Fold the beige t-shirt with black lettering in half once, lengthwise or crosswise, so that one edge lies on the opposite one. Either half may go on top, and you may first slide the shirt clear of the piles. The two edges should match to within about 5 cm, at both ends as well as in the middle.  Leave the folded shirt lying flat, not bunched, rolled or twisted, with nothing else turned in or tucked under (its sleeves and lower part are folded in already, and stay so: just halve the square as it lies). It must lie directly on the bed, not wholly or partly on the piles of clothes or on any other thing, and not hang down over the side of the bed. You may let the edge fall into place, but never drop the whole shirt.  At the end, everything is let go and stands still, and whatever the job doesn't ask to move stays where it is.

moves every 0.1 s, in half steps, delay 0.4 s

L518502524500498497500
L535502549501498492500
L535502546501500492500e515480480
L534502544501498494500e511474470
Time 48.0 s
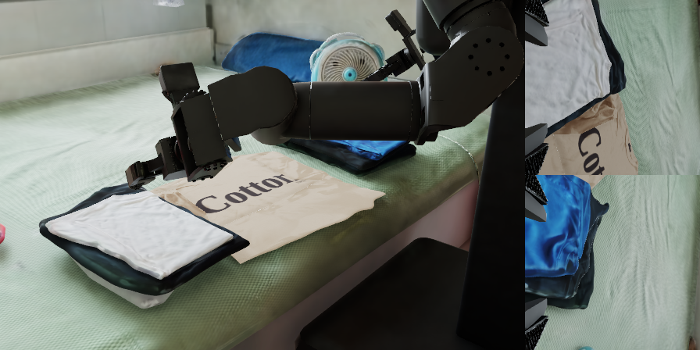C522 R566587629427558536544499590082e656540535 L457589465463558572589500546082e566534417

L545508551500498490500
L552508563501500489500
L530502540501500494500e503482479
L531504537502500493494e496478470
L544508547500500490494
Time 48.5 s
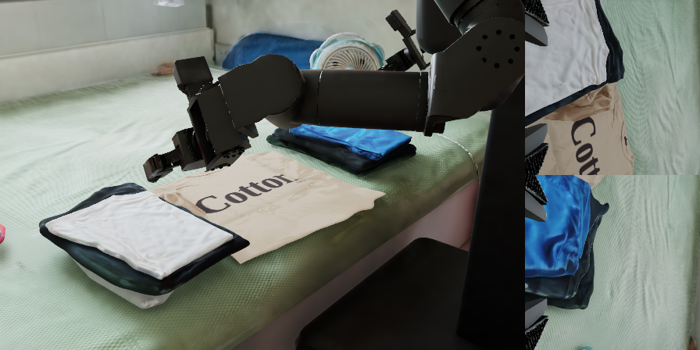C522 R566587629427558536544499590082e656540535 L466589478465561571587493548082e569531415

L551506562501498489495
L534502542501500494500e496486483
L533504540501500494494e488484473
L544508547498500491494
L553506560501500489495
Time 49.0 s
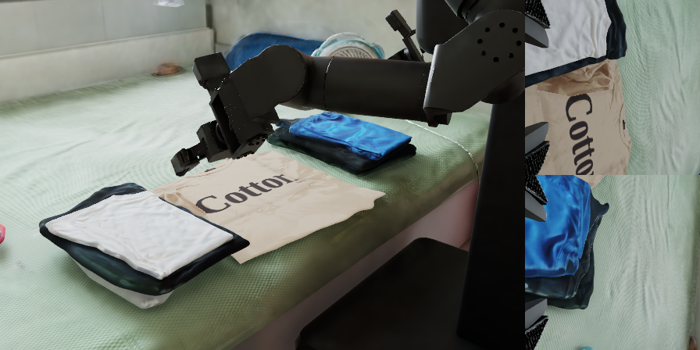C522 R566587629427558536544499590082e656540535 L474590489468562571586488550078e570529413

L532502541502500493500e490496491
L532502541501498494493e484496487
L542508548496500493494
L554508562500500490495
L530502543
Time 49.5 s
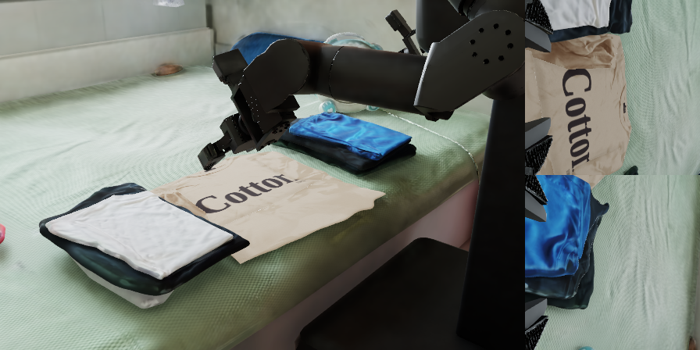C522 R566587629427558536544499590082e656540535 L483591500470564571584482551072e570529412

L533502543501500494493e485504497
L540508548498498494493e480508501
L553506560498502491495
L537504542499502493500
L533500543501500494493
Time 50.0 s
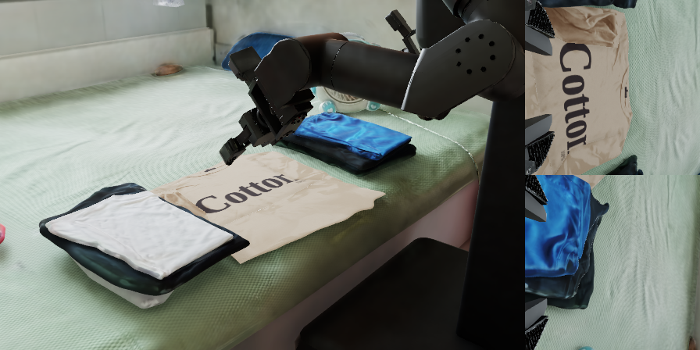C522 R566587629427558536544499590082e656540535 L491593510472567569582479554065e569530414

L541508549498498494493e490518519
L551508562498498494494e486522524
L536506540
L536508540498500494492
L541514546492498494492
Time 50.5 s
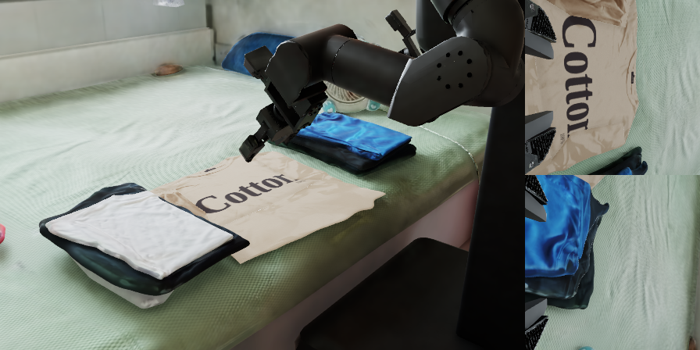C522 R566587629427558536544499590082e656540535 L502595524475570567580476555055e567534418

L550512560494500492494e489528540
L533504543e479516515
L535510539496500498491
L541518544490498498491
L554516559492500494493
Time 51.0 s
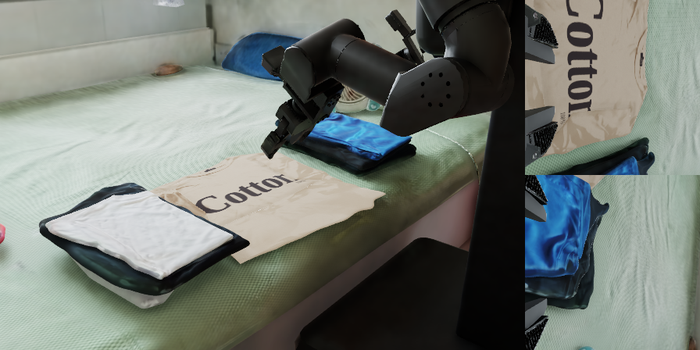C522 R566587629427558536544499590082e656540535 L511598534478574563578474558048e567539426

L532506541e485516528
L533512537493498498493e482516528
L539524541486498499493
L556522558487500497495
L533512540493500498500
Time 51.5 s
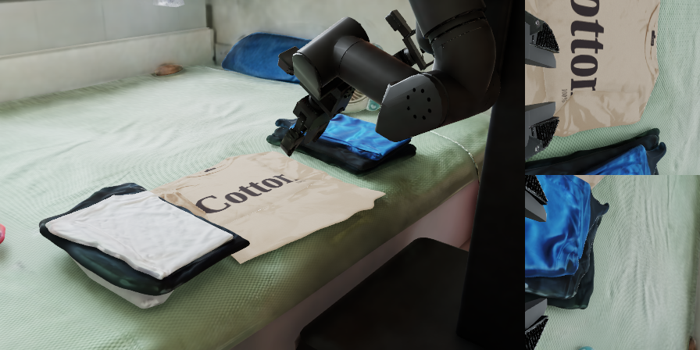C522 R566587629427558536544499590082e656540535 L521601544479579557576477561039e567544438

L532518536489498499500e477514538
L532530536481496503500e453518544
L541528544484500500500
L529522535487500500500
L522520526488498502500
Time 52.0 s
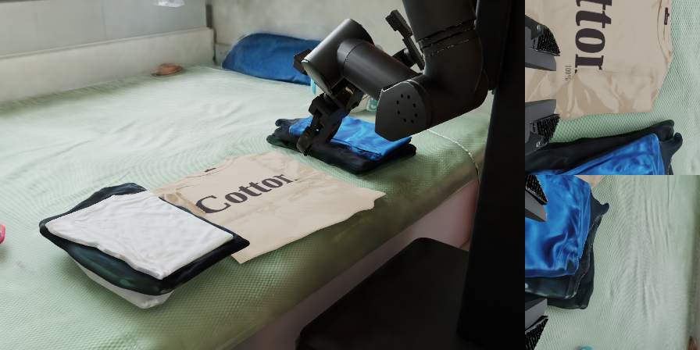C522 R566587629427558536544499590082e656540535 L529607552477585547574483566033e565547448

L515520518488498502500
L514520514490498500500e465506527
L509514514491498502500
L506514508493500504500
L508510509
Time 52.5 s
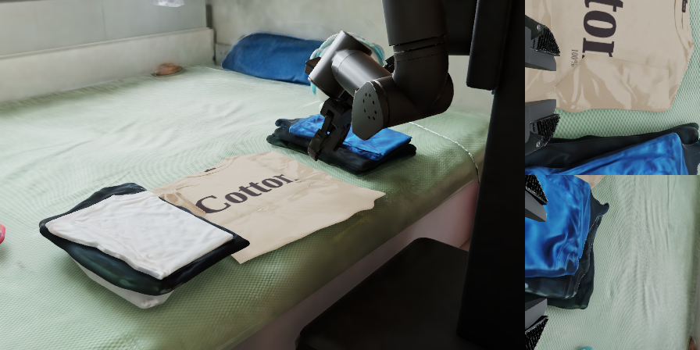C522 R566587629427558536544499590082e656540535 L536614560476591535572493569033e556549457

L508508506496500501500e473502512
L507508505494498499500e467502514
L502508506496500501500
L502510506496500501500
L504506505
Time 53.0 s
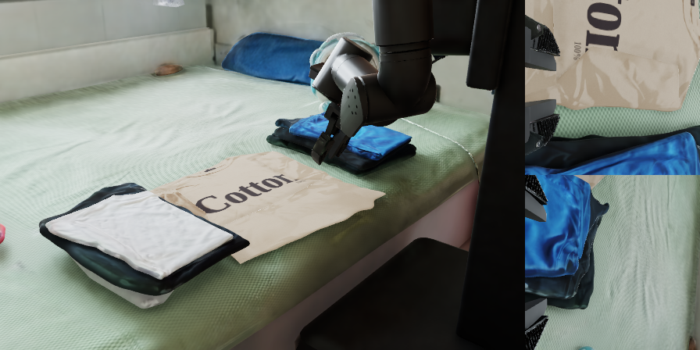C522 R566587629427558536544499590082e656540535 L538616561474592530571497570033e552550462

Le477500504
Le474500500
hold
hold
hold
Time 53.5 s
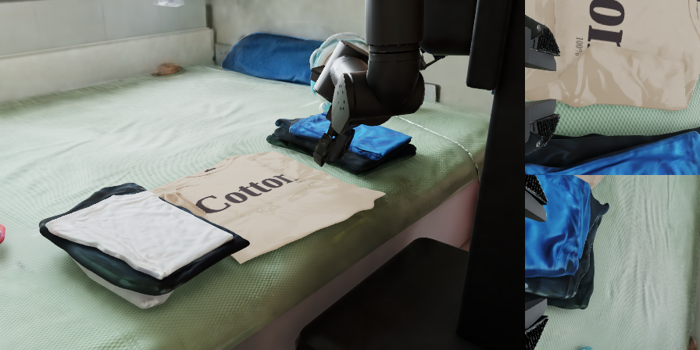C522 R566587629427558536544499590082e656540535 L538618563474593527570499571033e548550464

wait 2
L504502502
L505504506
L505504509
L503502510e471500509
L505502509e465498508
L501504507
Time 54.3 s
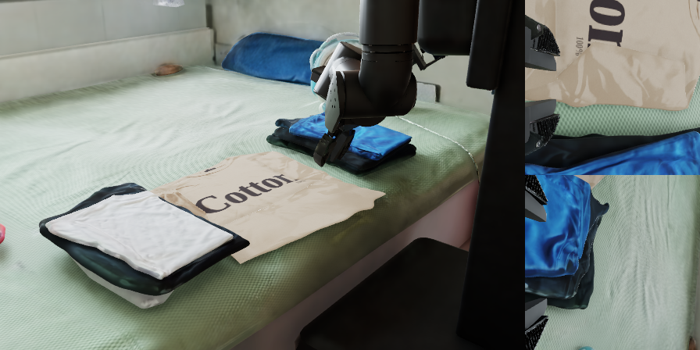C522 R566587629427558536544499590082e656540535 L539619563474593526571500571033e545550465

L505504509
L505502509
L502502509e476498509
L499506506e470498507
L494510499
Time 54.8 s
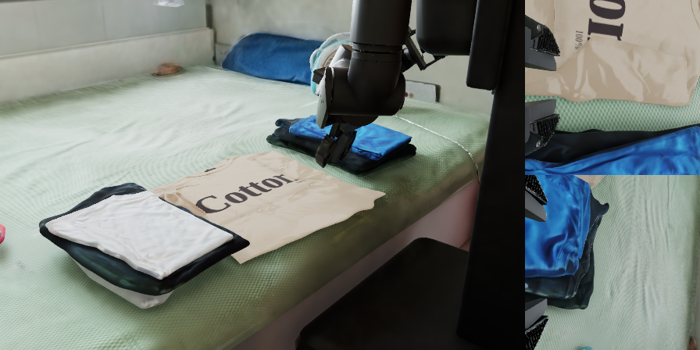C522 R566587629427558536544499590082e656540535 L540620565474593526571500571033e541550466

L499508498
L500508500
L498510501e478498505
L498512501e474496506
L496508501
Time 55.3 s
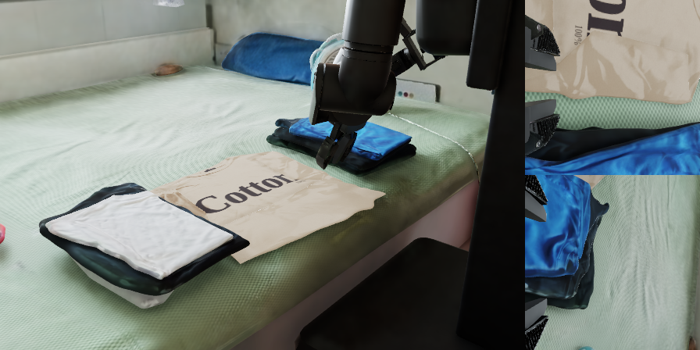C522 R566587629427558536544499590082e656540535 L540621565474593527571499571033e538550468

L498508501
L498508501
L498510501
L498508501e481496505
L498508501e478496508
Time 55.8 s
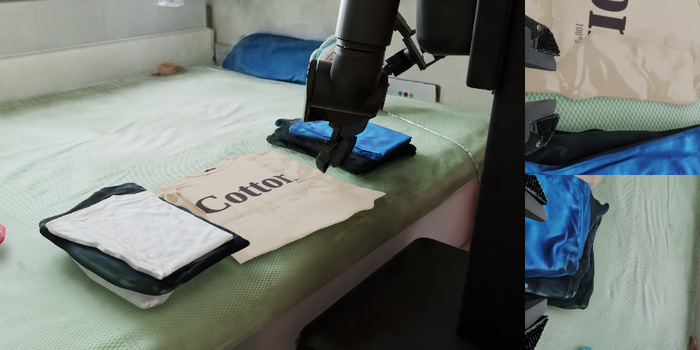C522 R566587629427558536544499590082e656540535 L540624565474593527571499571033e535549468

L496508501
L500510500
L500508500
L498508501
L500508503e485496507
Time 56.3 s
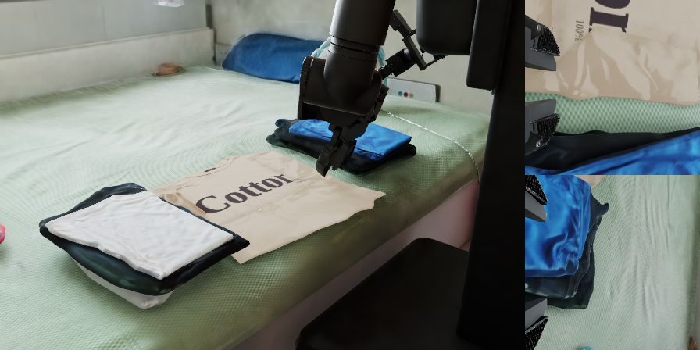C522 R566587629427558536544499590082e656540535 L540627565474593527571500571033e533549469

L501510502e482496510
L500500500
L500500500
hold
hold
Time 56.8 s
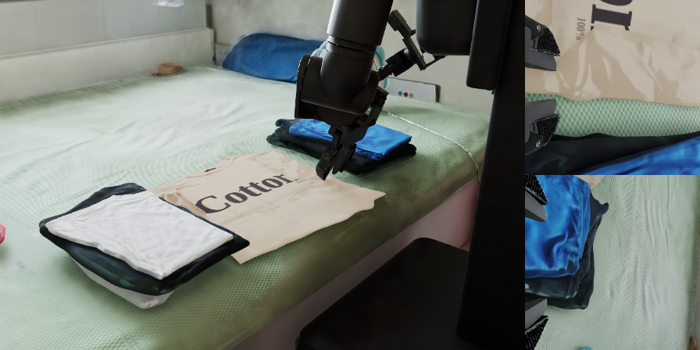C522 R566587629427558536544499590082e656540535 L540628565474593527571499571033e532548469

hold
hold
hold
L500502500
L500504500
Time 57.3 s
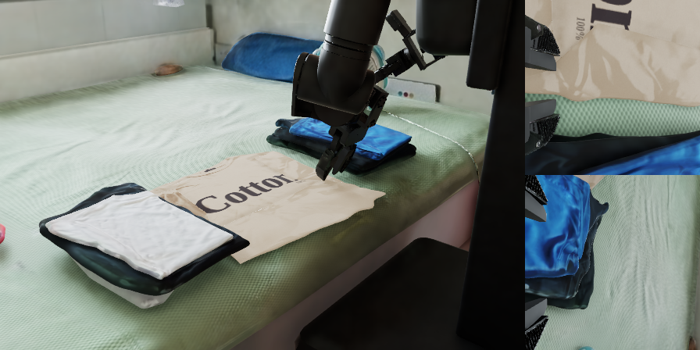C522 R566587629427558536544499590082e656540535 L540628565474593527571500571033e531548470

L500504500500500500467
L500502500500500500467
L500504497500500500475
L502508493499500498491
L504508492499500498493
L504508492497500500493
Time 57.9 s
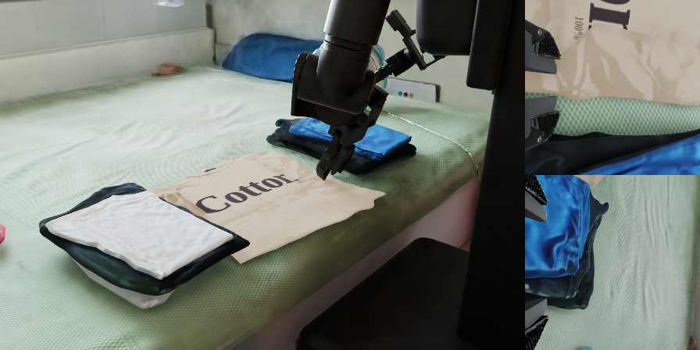C522 R566587629427558536544499590082e656540535 L540628566473592528571499571009e531548470

L504508492497500500493
L491476486500500497493
L482446481502500496493
L472418492509500492493
L476406499513500487493
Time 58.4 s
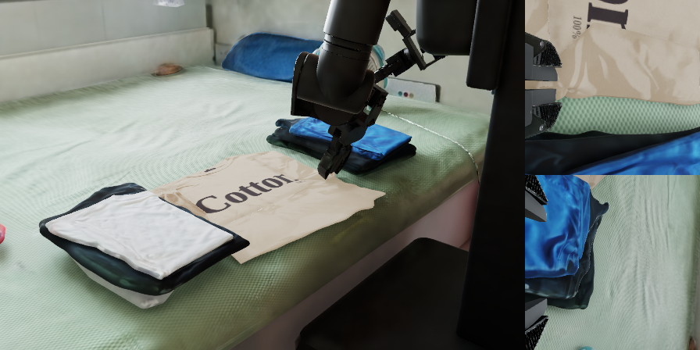C522 R566587629427558536544499590082e656540535 L540627566474593527571499571009e529548468

L481400511516498484493
L488398523520496483493
L497398531522496482493
L501400533520498481493
L490408516523498478493
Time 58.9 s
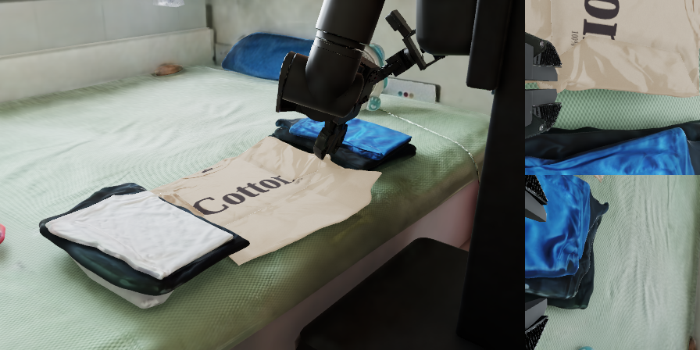C522 R566587629427558536544499590082e656540535 L537609565483592534570487570009e524547462

L473412499526498478493
L456446469523498481493
L449470454520498483493
L447486448514496486493
L451492450516498484493
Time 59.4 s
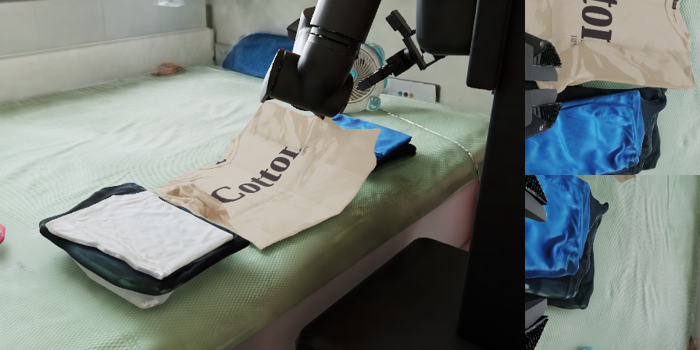C522 R566587629427558536544499590082e656540535 L535583569502584555563457564009e517544452

L451500450517500483493
L449506448514498486493
L468504467506498492493
L477510475503498495493
L479510478508500494493
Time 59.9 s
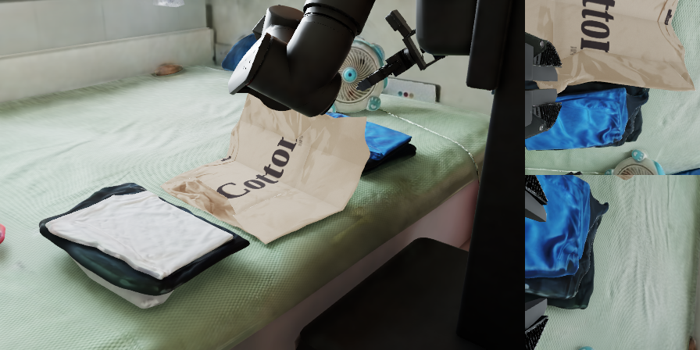C522 R566587629427558536544499590082e656540535 L524579559513573567555438556009e511537435

L475518474505500496493
L479514478503500497493
L484510484503500497493
L486508486503498497493
L488506489
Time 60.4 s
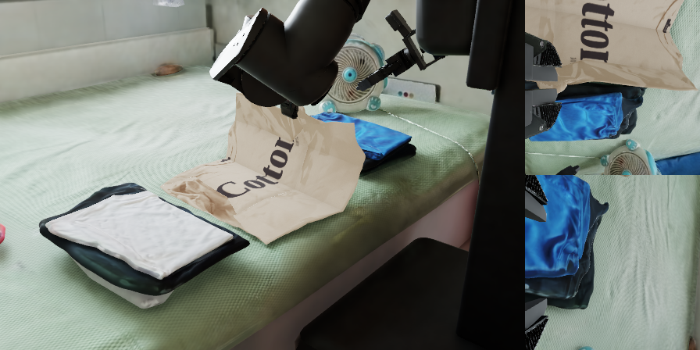C522 R566587629427558536544499590082e656540535 L518582552518567572550430551009e508530423

L490506491502500499493
L490504491
L488506489502500499493
L490506491
L492504494
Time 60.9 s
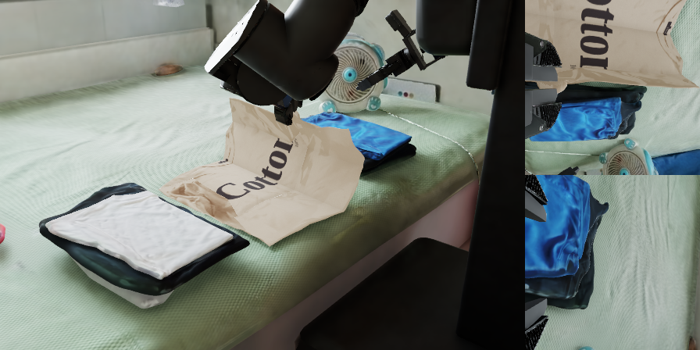C522 R566587629427558536544499590082e656540535 L515583549520564574548428550009e508527420

L496502498
hold
hold
hold
hold
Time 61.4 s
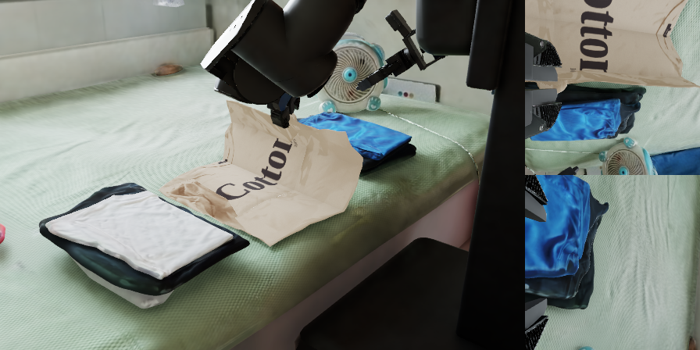C522 R566587629427558536544499590082e656540535 L514584548520563575547427549009e507526418

L482504481505500496493
L464512463508500494493
L448528447505498493493
L451530447508498491493
L464526460505498493493
L467536463505500493493
L467542463511500488493
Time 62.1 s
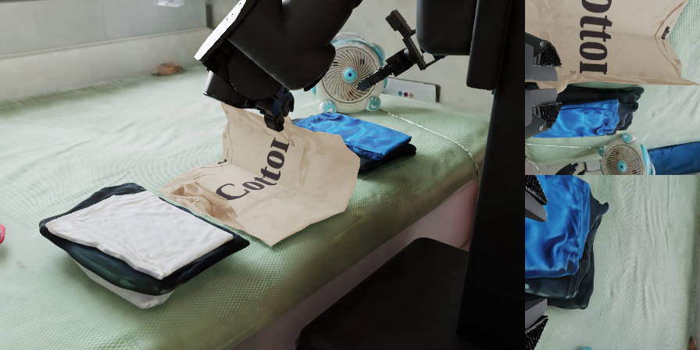C522 R566587629427558536544499590082e656540535 L508585543523558578544422545009e506523416

L466544466505498491493
L470542467506500492493
L470544467511500488493
L472544469507500489493
L469536469506500492493
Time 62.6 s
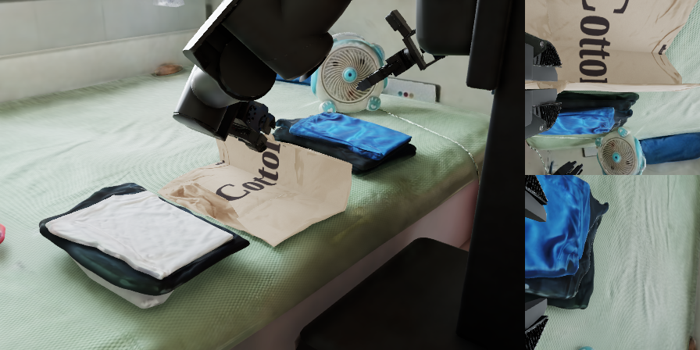C522 R566587629427558536544499590082e656540535 L499594533527550582537416539009e505520414

L461534462508500494493
L466532466503498495493
L471530472e501514517
L474530472
L473530473
